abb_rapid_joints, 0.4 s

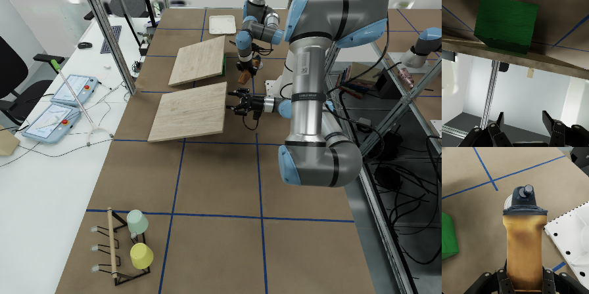R joints 16 -43 99 -124 107 191, 243 -73 95, -19 -30 -93, -88 48 3, 54. L joints 3 -84 -122 -71 5 39, 371 302 229, 99 -11 2, 11 97 -23, 75. Camera 374 1121 1000, 3 -57 -82, -100 -3 -1
T_ROB_R: MoveAbsJ [16.2,-42.5,98.8,-124.3,107.2,191.2], vmax, fine, tool0;
T_ROB_R: g_MoveTo 54.4;
T_ROB_L: MoveAbsJ [2.8,-83.5,-122.5,-71.4,5.1,38.7], vmax, fine, tool0;
T_ROB_L: g_MoveTo 74.6;

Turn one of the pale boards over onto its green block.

T_ROB_R: MoveAbsJ [17.1,-41.2,101.9,-129.0,108.3,187.1], vmax, fine, tool0;
T_ROB_R: g_MoveTo 14.5;
T_ROB_L: MoveAbsJ [1.8,-81.8,-119.6,-72.6,10.5,38.7], vmax, fine, tool0;
T_ROB_L: g_MoveTo 75.1;
